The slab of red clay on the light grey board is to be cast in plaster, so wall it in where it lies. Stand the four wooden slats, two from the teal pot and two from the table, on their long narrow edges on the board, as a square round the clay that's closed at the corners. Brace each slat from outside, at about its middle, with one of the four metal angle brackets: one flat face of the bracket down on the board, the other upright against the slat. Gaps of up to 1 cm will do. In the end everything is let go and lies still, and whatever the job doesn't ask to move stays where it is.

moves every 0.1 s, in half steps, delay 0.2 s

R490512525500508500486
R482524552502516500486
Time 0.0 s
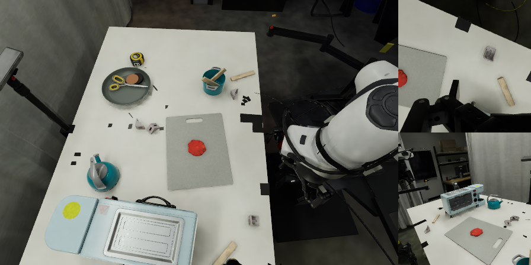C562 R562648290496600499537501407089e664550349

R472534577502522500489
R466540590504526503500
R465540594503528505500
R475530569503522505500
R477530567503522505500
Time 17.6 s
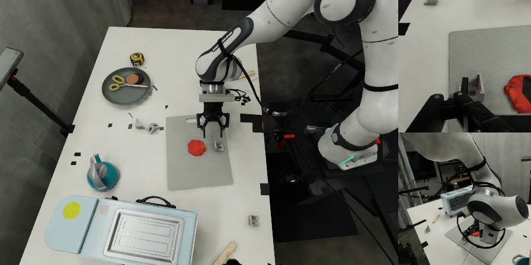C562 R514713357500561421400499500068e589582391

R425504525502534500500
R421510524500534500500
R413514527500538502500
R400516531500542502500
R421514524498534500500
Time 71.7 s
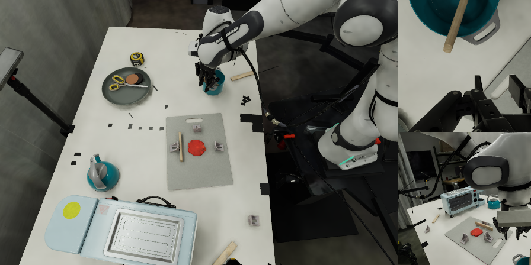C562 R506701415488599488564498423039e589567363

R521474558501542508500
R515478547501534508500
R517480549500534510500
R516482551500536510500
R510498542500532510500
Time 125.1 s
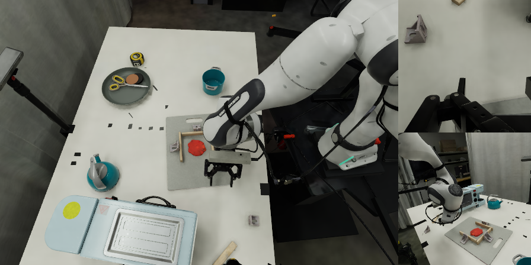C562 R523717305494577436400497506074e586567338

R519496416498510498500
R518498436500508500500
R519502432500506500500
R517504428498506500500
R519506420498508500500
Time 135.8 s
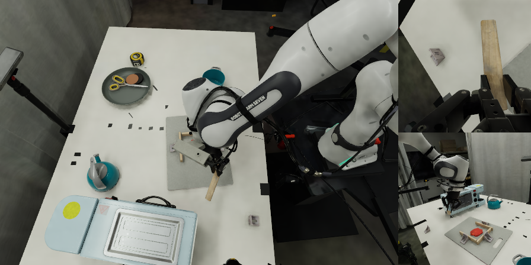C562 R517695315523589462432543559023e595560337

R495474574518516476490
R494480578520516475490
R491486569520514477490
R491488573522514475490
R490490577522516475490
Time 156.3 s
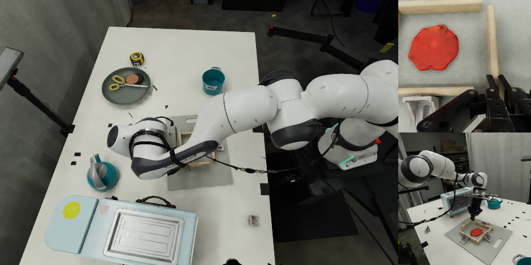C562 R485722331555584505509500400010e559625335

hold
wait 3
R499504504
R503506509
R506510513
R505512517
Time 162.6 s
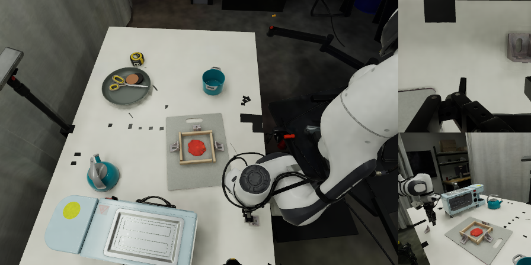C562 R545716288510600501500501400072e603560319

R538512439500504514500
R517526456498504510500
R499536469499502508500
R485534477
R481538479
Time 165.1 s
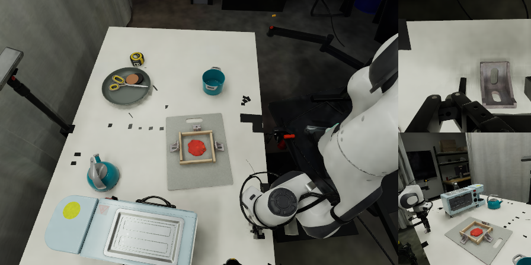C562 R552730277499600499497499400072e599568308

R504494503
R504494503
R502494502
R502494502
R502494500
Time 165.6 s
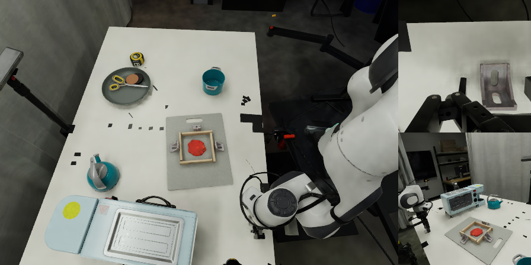C562 R553730277500600500496500400072e599568308

R502494500
R502494502
R502494502
R502496502
R501498504
R503500505
R503500505
hold
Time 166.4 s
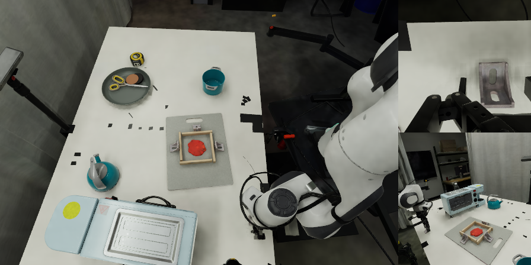C562 R553730277500600500496500400072e599567309

hold
hold
hold
R498500500500500500460
R498500500500500500460
R498500498500500500460
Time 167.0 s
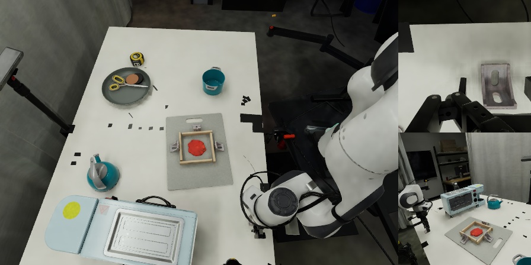C562 R553730278500600500496500400070e600567309

R498500498500500500460
R498500498500500500460
R498502498500500500460
R500502500500500500465
R500502500500500500465
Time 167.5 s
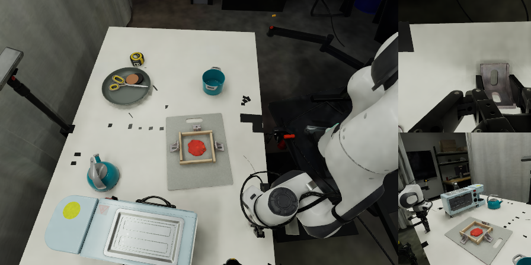C562 R553729278500600500496500400036e600567309

R500482502500500500465
R501460504
R492444513500510500490
R486432524500518500490
R470444540500530500490
R457462552500540498490
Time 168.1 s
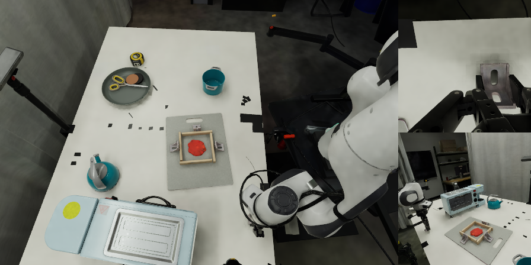C562 R552726278500600500494500400035e601565311

R448480561500548498490
R442492562500552498490
R434498561500554498490
R428500558500554498490
R425504555500554498490
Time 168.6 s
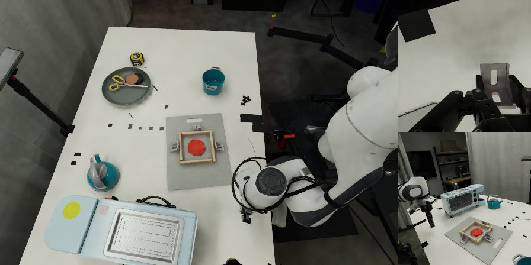C562 R544719287500600500472500404035e603561316

R423508555500554498490
R421512554500554498490
R420516556500556498490
R418518558500556498490
R418518558502554498490
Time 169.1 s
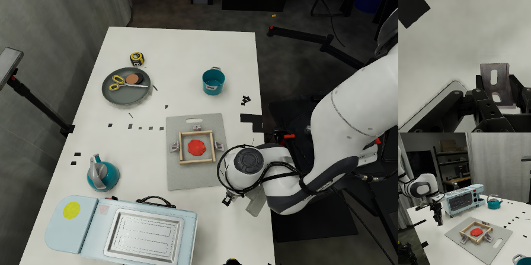C562 R531717300500600499438500421035e600562318

R418518558502554498490
R418518558502554498490
R416518558500554498490
R416518560500556498490
R416520560502554498490
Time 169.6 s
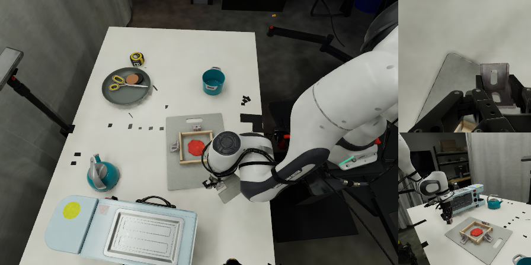C562 R518717311500600499415500447035e595565319

R420520556502552498490
R437522543502538498490
R446526534502532498490
R453528529500530498490
R457530528500526498490
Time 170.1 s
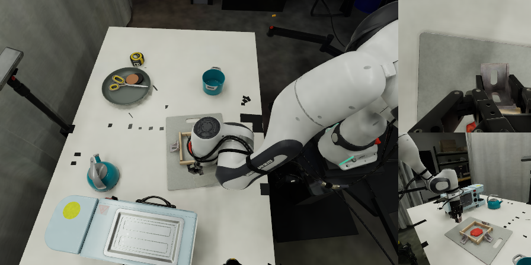C562 R507716321500600499404500473035e590569319

R464534523500520498490
R473538518502514498490
R480540513502510498490
R482538509502508498490
R485538508
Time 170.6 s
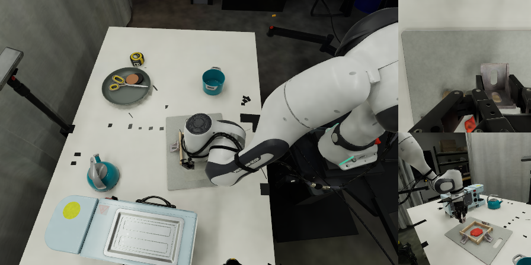C562 R501719325500600499401500487035e586573319

R485538506
R487538506
R487534506
R485528504
R485524504
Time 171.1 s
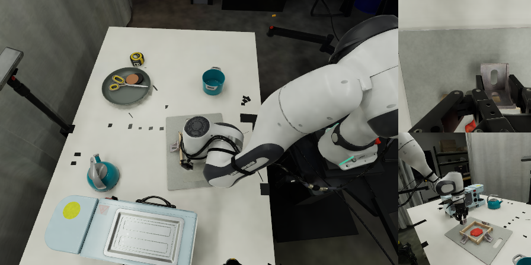C562 R501722325501600500401501489035e584575318

R485522504
R487522504
R487522504
R489520504
R490514502
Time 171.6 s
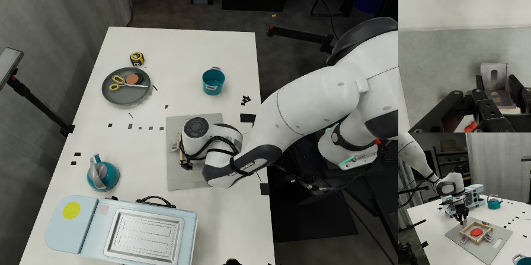C562 R501723325501600500401501490035e583576317

R492508501
R496502499
hold
R500496500
R502496500
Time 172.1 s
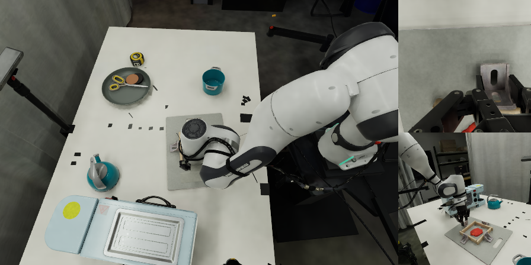C562 R499726326501600500400501490035e581579318

R502496500
R504496501
R504496501
R504496501
R504496501
R504496501
R504496501
R504496501
R504496501
R504496501
R504496501
R504496501
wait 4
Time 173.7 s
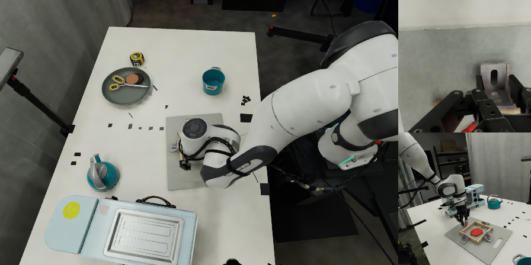C562 R499725326501600500400501491035e581578318

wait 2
R497504504
R497506508
R496508512
R496512516
R496512514
R494514515
R494518515
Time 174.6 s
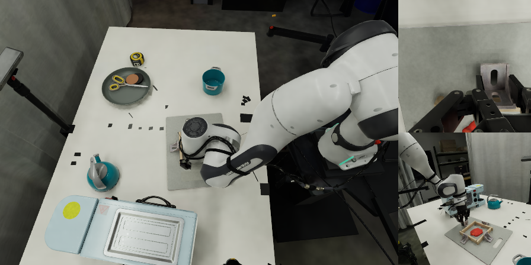C562 R500725327501600500400501491035e581578318

R492518515
R492520513
R491520509
R491520505
R491518503
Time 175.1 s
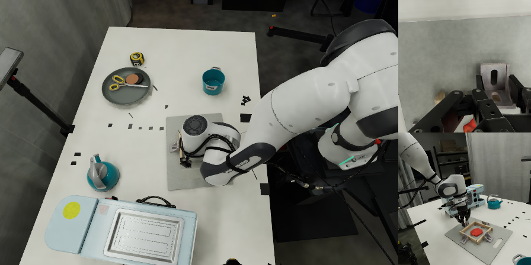C562 R500725329501600500400501491035e581578319

R491518503
R491518503
R491516503
R490512500
R490506498
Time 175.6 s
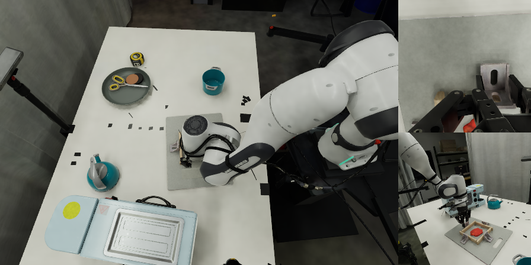C562 R500727329501600501400501491035e581579319

R490502496
R494500497
hold
hold
hold
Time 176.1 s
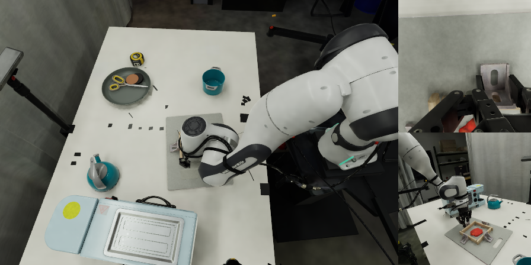C562 R498728329500600500400500490035e579580319

R504498501
R504498501
R504498501
R504498501
R504498499
R504498499
R504498499
R504498499
R504498499
R504498499
R504498499
R504498499
R504498501500502500528
R502498500500502500528
R502496500500502500528
R502496500500502500520
R504488501500502500511
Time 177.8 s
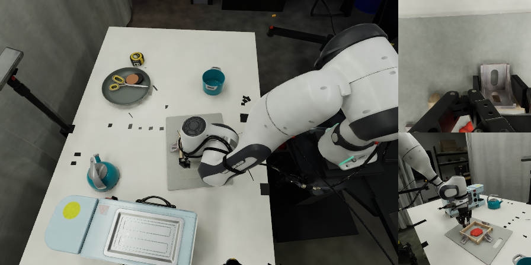C562 R498728329501600500400501490048e579580319

R506480501
R508460501
R508442501
R509420507
R508404513
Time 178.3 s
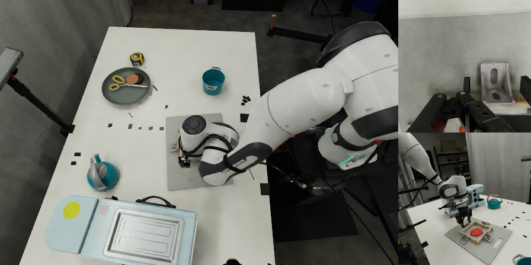C562 R499726329500600500400500491064e581578319

R510396540502500498517
R508392564502500498517
R508394590504502499514
R508394604504502499505
R507398608
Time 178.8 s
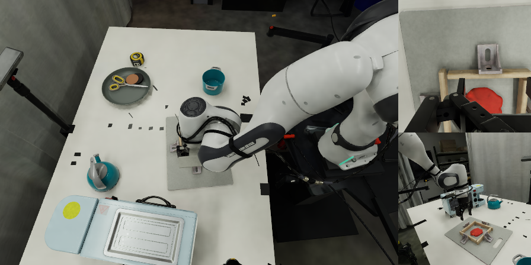C562 R498710335500600499400500491078e587570323

R505400608
R503412596
R503422585
R500448555
R497470530504494501500
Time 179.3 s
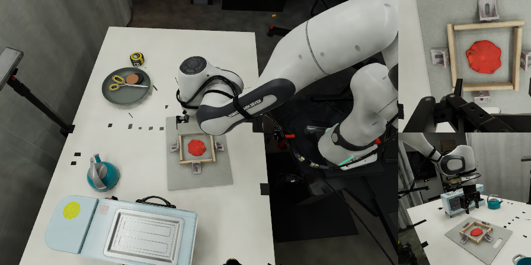C562 R498692354501600499400501493081e594562332

R496486514504494501500
R497494508506494501500
R497496508506496499500
R497496508506496499500
R495496505
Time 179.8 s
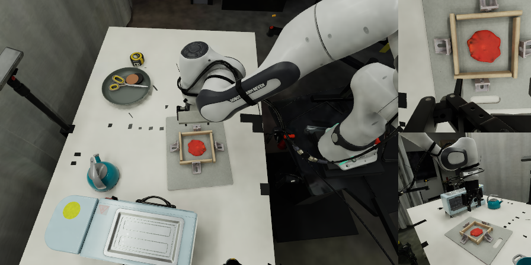C562 R499687359500600498400500493081e597559335

R493496503
R494496501
R494496499
R496498499
hold
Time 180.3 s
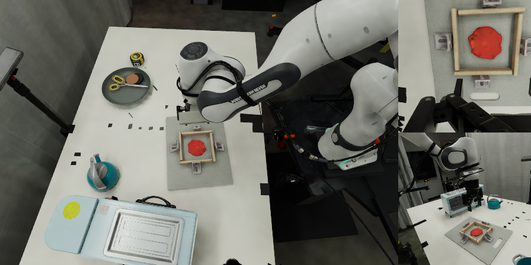C562 R499687360501600500400501490081e597559335

hold
hold
hold
hold
hold
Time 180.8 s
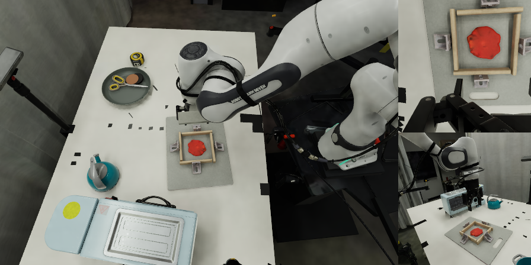C562 R498687360501600500400501491081e597559335

hold
hold
hold
hold
hold
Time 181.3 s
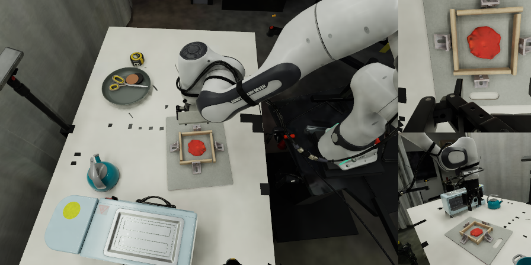C562 R498687360501600500400501491081e597559335

hold
hold
hold
hold
hold
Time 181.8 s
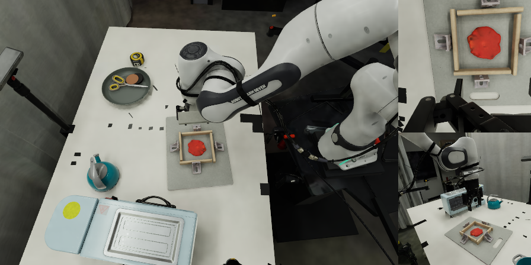C562 R498687360501600500400501491081e597559335

done
